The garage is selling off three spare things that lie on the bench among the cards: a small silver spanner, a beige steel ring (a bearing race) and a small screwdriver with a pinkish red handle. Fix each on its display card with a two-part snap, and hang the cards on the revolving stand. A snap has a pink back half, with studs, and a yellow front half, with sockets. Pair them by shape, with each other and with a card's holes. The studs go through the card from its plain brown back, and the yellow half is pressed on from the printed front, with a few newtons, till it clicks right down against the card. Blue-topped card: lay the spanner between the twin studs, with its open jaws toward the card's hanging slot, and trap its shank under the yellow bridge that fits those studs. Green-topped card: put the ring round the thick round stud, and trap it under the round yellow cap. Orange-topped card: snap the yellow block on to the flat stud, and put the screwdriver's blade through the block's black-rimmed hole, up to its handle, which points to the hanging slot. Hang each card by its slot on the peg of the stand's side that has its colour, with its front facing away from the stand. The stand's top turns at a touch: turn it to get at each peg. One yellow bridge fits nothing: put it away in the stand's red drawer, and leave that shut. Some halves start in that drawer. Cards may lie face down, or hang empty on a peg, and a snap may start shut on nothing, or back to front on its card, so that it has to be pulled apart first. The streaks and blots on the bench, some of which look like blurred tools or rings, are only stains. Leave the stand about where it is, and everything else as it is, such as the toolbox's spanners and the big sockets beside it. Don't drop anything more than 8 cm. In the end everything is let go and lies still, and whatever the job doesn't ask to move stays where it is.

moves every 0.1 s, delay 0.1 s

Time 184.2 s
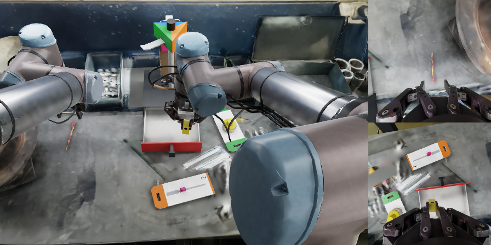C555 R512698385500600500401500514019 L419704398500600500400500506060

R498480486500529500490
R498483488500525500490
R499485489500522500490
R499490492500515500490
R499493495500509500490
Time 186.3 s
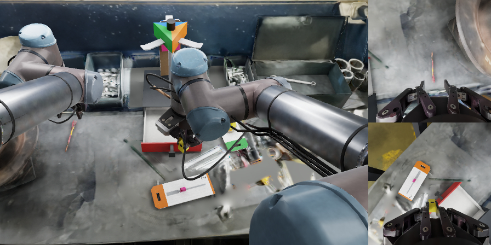C555 R509694364500600500430500571019 L419704398500600500400500506060

R496515436500535500490
R498514440500533500490
R499513446500530500490
R500511455500525500490
R500508467500518500490
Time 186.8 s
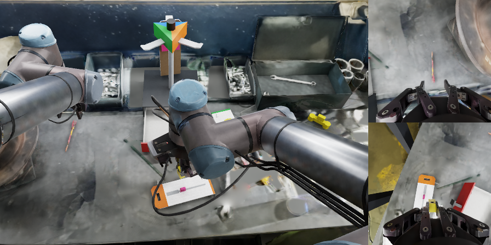C555 R509698346500600500459500591019 L419704398500600500400500506060

R500506479500512500490
R500503488500507500490
R500502494500503500490
R500501497
hold
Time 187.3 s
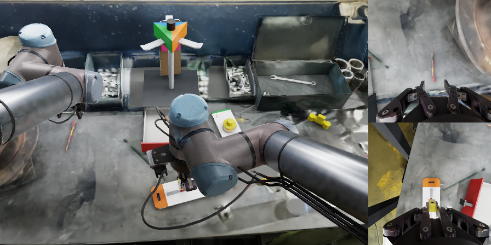C555 R509700339500600500471500596019 L419704398500600500400500506060

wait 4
R500503501
R500506501
R500506500
R500508500
R500509500
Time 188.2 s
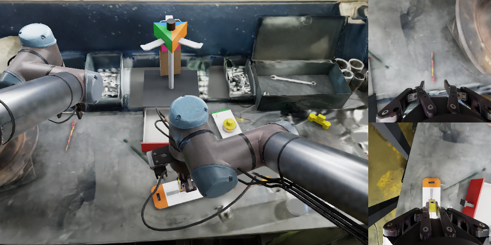C555 R509701339500600500471500596019 L419704398500600500400500506060

R500508500
R500509500
R500508500
R500508499
R500507499
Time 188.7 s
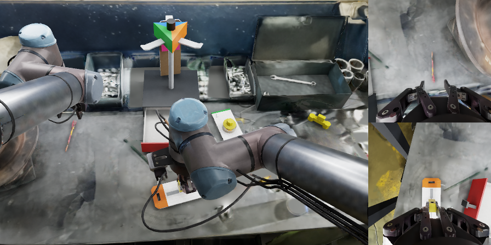C555 R509703339500600500471500596019 L419704398500600500400500506060

R500507499
R500506500
R500506500
R500506500
R501505500
